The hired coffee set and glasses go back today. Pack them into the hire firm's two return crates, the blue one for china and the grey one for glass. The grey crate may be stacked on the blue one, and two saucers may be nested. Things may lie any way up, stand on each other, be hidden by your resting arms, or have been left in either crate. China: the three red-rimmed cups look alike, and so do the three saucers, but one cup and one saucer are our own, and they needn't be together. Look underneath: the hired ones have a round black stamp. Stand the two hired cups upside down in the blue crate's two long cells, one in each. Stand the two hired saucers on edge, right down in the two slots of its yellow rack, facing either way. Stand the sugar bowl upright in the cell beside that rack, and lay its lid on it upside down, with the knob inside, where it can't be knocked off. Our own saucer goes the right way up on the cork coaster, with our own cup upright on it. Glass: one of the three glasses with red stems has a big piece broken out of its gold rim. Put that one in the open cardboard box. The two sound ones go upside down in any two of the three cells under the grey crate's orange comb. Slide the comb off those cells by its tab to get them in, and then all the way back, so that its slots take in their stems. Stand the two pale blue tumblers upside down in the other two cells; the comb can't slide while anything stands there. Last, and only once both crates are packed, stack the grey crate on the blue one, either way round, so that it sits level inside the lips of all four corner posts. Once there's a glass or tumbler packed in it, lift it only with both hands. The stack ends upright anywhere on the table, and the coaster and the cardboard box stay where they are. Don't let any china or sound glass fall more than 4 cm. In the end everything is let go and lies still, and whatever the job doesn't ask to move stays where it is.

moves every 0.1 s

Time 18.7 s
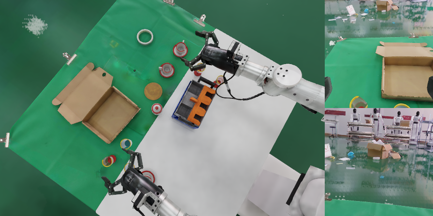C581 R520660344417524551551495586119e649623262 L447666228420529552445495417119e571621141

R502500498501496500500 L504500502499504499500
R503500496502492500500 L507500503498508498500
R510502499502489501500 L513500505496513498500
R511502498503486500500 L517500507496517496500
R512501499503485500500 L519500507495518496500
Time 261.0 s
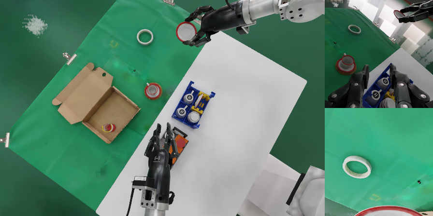C581 R520656352431570518489514402085e646586317 L501650259509538592410543491032e532600125

R494496464504488503490 L502496508496502490495
R494497463504488503490 L502496508496502491500
R494498464504489503490 L502497507496502491500
R494498462504489504490 L502496508496502490500
R496499476503493503490 L502497506498501494500
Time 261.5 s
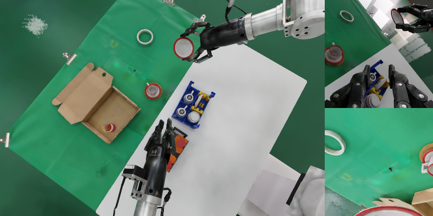C581 R517655333424565507509522403085e650585315 L503648263520542588420559490028e523598132

R497500475503492502490 L501496506498501495500
R494498469504490503490e503497500 L503498506496501492500
R494498462504489503490 L502496508497501492500
R497498475503493502490 L501497505498501495500
R496498476503493503490 L501498504499501496500
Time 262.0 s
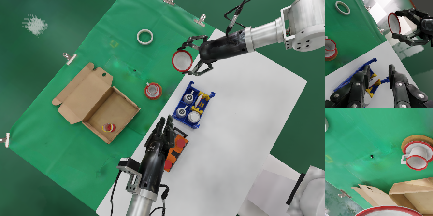C581 R515655319421562500523529407085e651585315 L504647265526544586427568488028e519597136

R494498469504490504490 L501499503499501496500
R494499461504489504490 L502499504498501496500
R496498474502493503490 L501498503
R496498474502493504490 L501498502
R494497469504491505490
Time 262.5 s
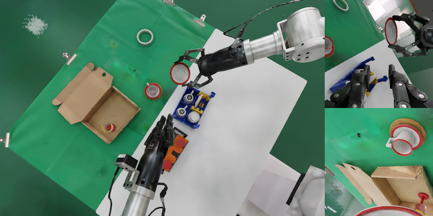C581 R513655307418557492534536413085e652586314 L504647266529544585430570487028e517597138

R494499461504490505490
R495498475503494504490
R496498477502494503490
R496497475503493504490
R495497475503494504490
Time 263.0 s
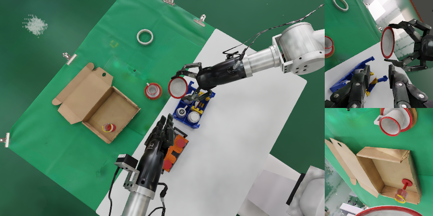C581 R511655291416553484543545422085e651590312 L504647266529544585430570487028e517597138

R496498479502495503490
R497497482501496503490
R498497490501497502490
R498497491501498502490
R497496493501498502490
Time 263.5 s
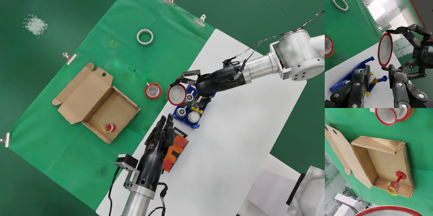C581 R510656285416551481546548426085e650591312 L504647266529544585430570487028e517597138

R497496491500498502490
R497497493501498502490
R497497492501498502490
R498497492501498502490
R498497495
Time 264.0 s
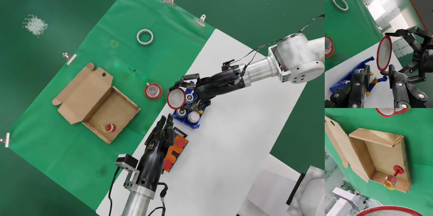C581 R510655281416549479547551428085e650592311 L504647266529544585430570487028e517597138

R499497497
R499497498
R499497498
R499497499
R498497499
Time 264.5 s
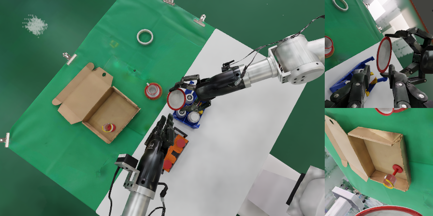C581 R510655281416549479548551428085e650592311 L504647266529544585430570487028e517597138

R499498500
hold
hold
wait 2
L502504508
L505509515
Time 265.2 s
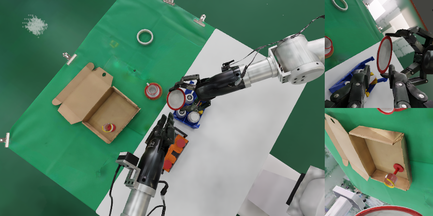C581 R509655281415549479547551428085e650592311 L505648268529544585430570488028e517598140

L506511520
L506512521
L505510520
L504510517
L501506509
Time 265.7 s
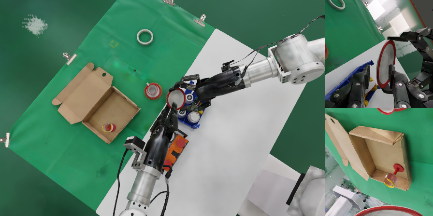C581 R509655281415549479547551428085e650592311 L509653278530544585430570488028e517602147

L500502502
L497500500500500500472
L498500500500500500472
L498500500500499500482
hold
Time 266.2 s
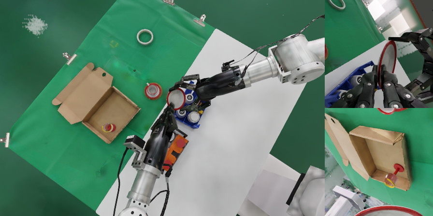C581 R509655281415549479547551428085e650592311 L508653278529544585430570487005e517603147

hold
hold
R500500500500500500523
R500500500500500500523
R500500500500500500518
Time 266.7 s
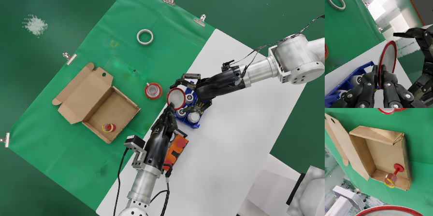C581 R509655281415549479547551428104e650592311 L508653278529544585430570487005e517603147

R500500500500500500506
hold
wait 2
R509495502
R517490504
R523488506501499498500
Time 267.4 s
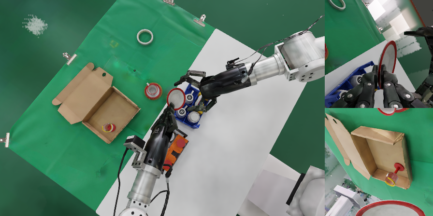C581 R512652282415548479547551428108e652588312 L508653278529544585430570487005e517603147

R525487507501499497500
R514489509502497491500 L505504501500501504496
R503494509502495485500 L510508502500502508496
R491489512503495485500 L519513503499503512496
R486491513503495485500 L524516504499504516496
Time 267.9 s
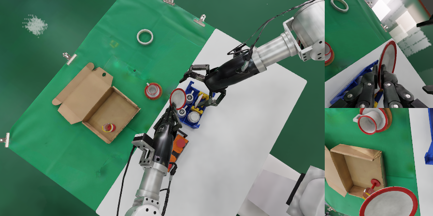C581 R520650285431568474563538433108e646581318 L511657279524549584420559488005e518603145

R484492512503495485500 L529516505499505518496
R485493512503496485500 L530516505499504518496
R488494509502497488500 L531515506499505517496
R490495507501498492500 L532516505498506516496
R495498504501499496500 L531516506498506517496
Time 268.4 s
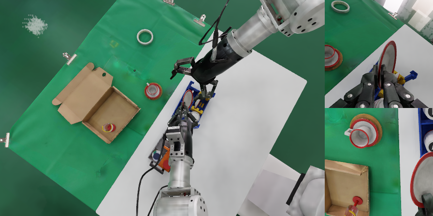C581 R515648288449582472575525438108e624583322 L523667281510559580404527493005e522605143

R497499502 L533515507498507517496
L534515507497507515496
L532516507496506515496
L531516507496506515496
L531516506496507515496
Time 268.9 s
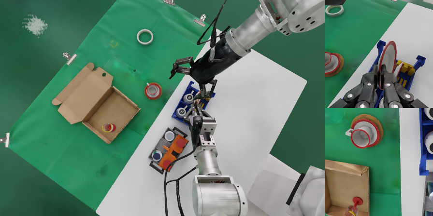C581 R514648288450582472575525439108e623583322 L534675284500565576400497502005e532615148

L531518505495507515496
L532519505495507515496
L532520506495507514496
L530522504494507513496
L521515502496504507496
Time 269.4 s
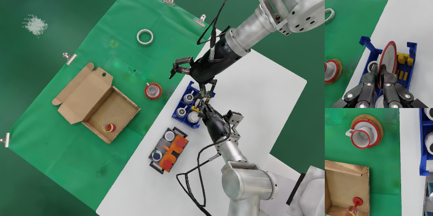C581 R514648289450582472575525439108e622583322 L546684287488569571407468515005e547624157

L513516501498502502496
L505519500498502502496
L506519500498502502496
L505514501
L505508500
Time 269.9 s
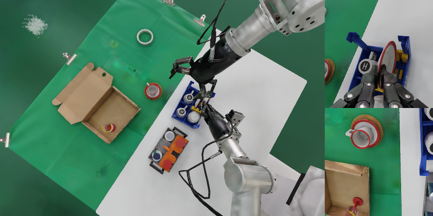C581 R514648289450582472575525438108e622583322 L550692287487571569408465519005e551625159

L503507500
L502507501
L502509500
L501508500
L501508500
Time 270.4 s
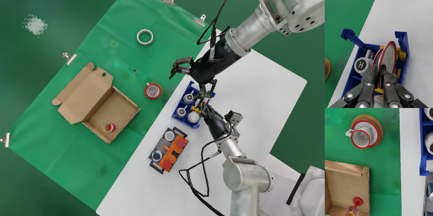C581 R514648289450582472575525438108e622583322 L551696287488571569408465519005e552625159

L500508501
L501505501
hold
hold
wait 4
L500504500500500501496
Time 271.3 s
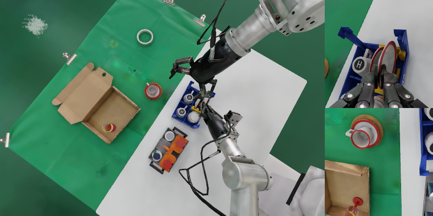C581 R514648289450582472575525438108e622583322 L551698287487571569408465519005e553625159

L500507500501500501496
L501509499
L500508499
L499508499
L500508500
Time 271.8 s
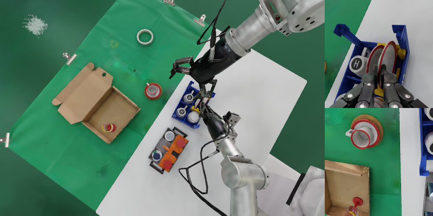C581 R514648289450582472575525438108e622583322 L551701287487570570409464519005e554626159

L500506499
L501505499
L500506500
L500508499
L501507499
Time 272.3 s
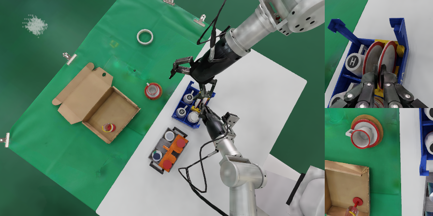C581 R514648289450582472575525438108e622583322 L551705287487570570409464519005e555626159

L501504500
hold
hold
hold
L500500500500500500514
L500500500500500500508
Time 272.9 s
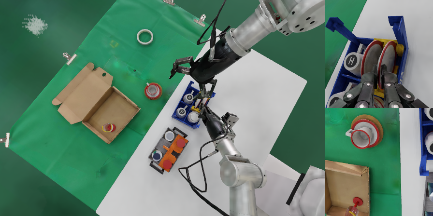C581 R514648289450582472575525438108e622583322 L551705287487570570408464519009e556626159

L500500500500500500505
hold
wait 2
L501494493
L502487486
L500482481499501500500
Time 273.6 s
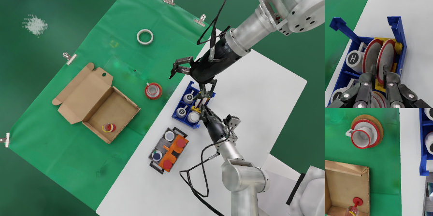C581 R514648289450582472575525438108e622583322 L551702283487571570408465519011e555625155

L498479480
L491476481497502500515
L487475479496503499515
L483476487498502500512
R502505496500500499500 L482481484497502500520
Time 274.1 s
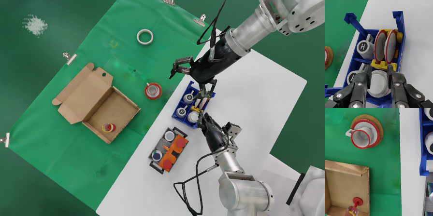C581 R514648289450582473575525438108e622583322 L547692273491575566408468524026e545620148

R503510491500500497500 L480481479495503499517
R504513487500499496500 L474481477495503500512
R506518483501499495500 L472485477496503501519
R507523480502499494500 L472493474496503500517
R508524476501498494500 L472496473496503500512
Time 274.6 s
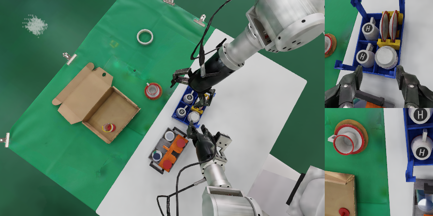C581 R516656283456586474576520438108e618586321 L539686262497580560409474532051e531612143

R508525475501498493500 L471496474496503500518
R509527475501498492500 L472497474496503500516
R508527475501498492500 L470498473496502501512
R508527478502498493495 L471500472495502500515
R509527476502498493495 L472500472495502499513
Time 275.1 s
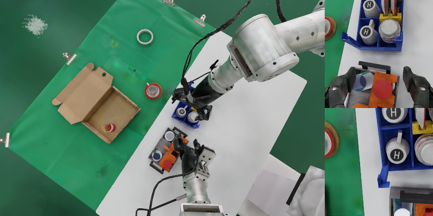C581 R520670270469592476580511441106e607591316 L526686246504585552411479540073e521598134

R510527476501499492500 L469499473496502500509
R509526477501499492500 L470499472495502500511
R508526479501499493500 L470500471495502500509
R508525479501498493500 L471500472495502500507
R507519485501499494500 L471501471495502499510
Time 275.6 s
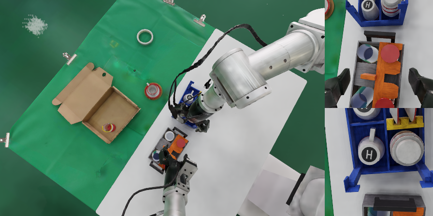C581 R524683260482596478582502443103e597596310 L514686233509589545413485546086e517589130

R505513489500500496500 L472500471495502499508
R504511491500500497500e495511489 L470500470495501499506
R503507494e498510491 L473500471495502499508
R501502496 L471500471495502499507
L473499472495502499506
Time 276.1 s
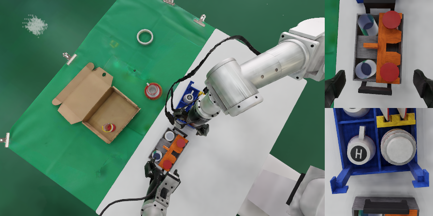C581 R525686257485596478582500443103e595599306 L503686220514592538415491552096e515584129

L482500482
L486500485498500499500
L487500483498502498500
L483499483497501499500
L487499488
